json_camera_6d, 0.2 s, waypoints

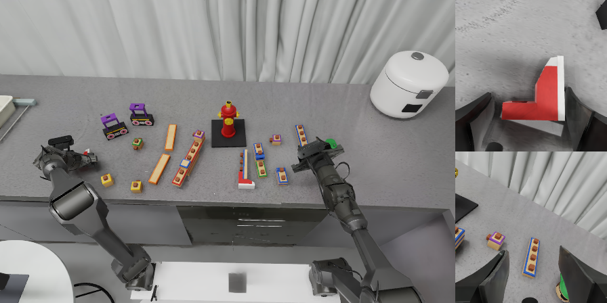R 265 -21 852, -10 -61 79, 88 -42 -22, 54. L -549 43 993, -12 8 99, 98 -17 13, 79. Camera 870, 0 -55 -83
{"right": {"position": [0.265, -0.021, 0.852], "rotation": [-0.463, -0.671, -0.579, 0.881, -0.421, -0.217], "gripper": 0.054}, "left": {"position": [-0.549, 0.043, 0.993], "rotation": [-0.175, -0.983, 0.063, 0.977, -0.165, 0.132], "gripper": 0.079}}

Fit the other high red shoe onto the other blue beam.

{"right": {"position": [0.265, -0.021, 0.852], "rotation": [-0.465, -0.671, -0.578, 0.879, -0.425, -0.215], "gripper": 0.056}, "left": {"position": [-0.549, 0.041, 0.994], "rotation": [-0.183, -0.982, 0.042, 0.975, -0.176, 0.133], "gripper": 0.080}}
